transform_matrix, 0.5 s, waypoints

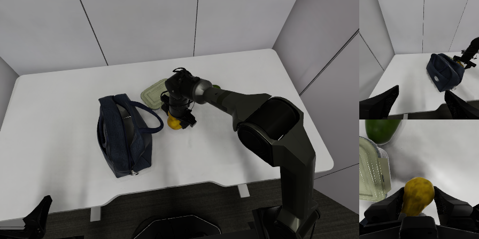R 359 -64 54, 5 4 -100, -77 -63 -7, 64. L 107 291 252, 86 -9 -51, -13 -99 -3, 100. Camera 18 -28 688, 47 -6 -88, -13 -99 0
right matrix: 0.633 -0.772 0.055 0.359 -0.774 -0.632 0.039 -0.064 0.004 -0.067 -0.998 0.054; gripper: 0.064
left matrix: 0.501 -0.126 0.856 0.107 -0.089 -0.992 -0.094 0.291 0.861 -0.029 -0.508 0.252; gripper: 0.100

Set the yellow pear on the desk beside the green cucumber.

right matrix: 0.926 -0.378 0.021 0.386 -0.379 -0.923 0.062 -0.186 -0.004 -0.065 -0.998 0.053; gripper: 0.058
left matrix: 0.500 -0.126 0.857 0.107 -0.089 -0.992 -0.094 0.291 0.861 -0.029 -0.507 0.252
